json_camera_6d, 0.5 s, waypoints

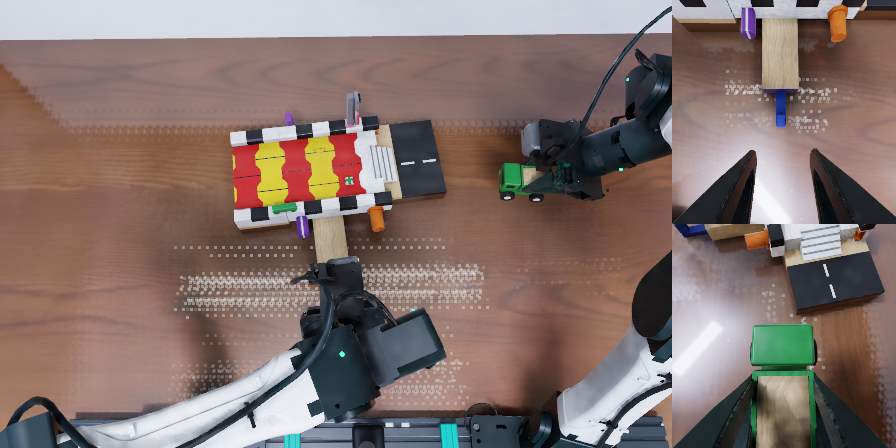R 292 -69 712, -58 23 78, 9 -94 34, 36. L 7 124 658, -3 -17 98, 99 -12 1, 40. Camera 794, -2 -35 -93
{"right": {"position": [0.292, -0.069, 0.712], "rotation": [-0.813, -0.261, -0.521, 0.085, -0.937, 0.338], "gripper": 0.036}, "left": {"position": [0.007, 0.124, 0.658], "rotation": [-0.118, -0.978, -0.174, 0.992, -0.122, 0.012], "gripper": 0.040}}

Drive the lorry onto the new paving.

{"right": {"position": [0.166, -0.140, 0.778], "rotation": [-0.810, -0.132, -0.571, -0.099, -0.930, 0.355], "gripper": 0.031}, "left": {"position": [0.007, 0.123, 0.658], "rotation": [-0.118, -0.977, -0.175, 0.992, -0.122, 0.011], "gripper": 0.040}}
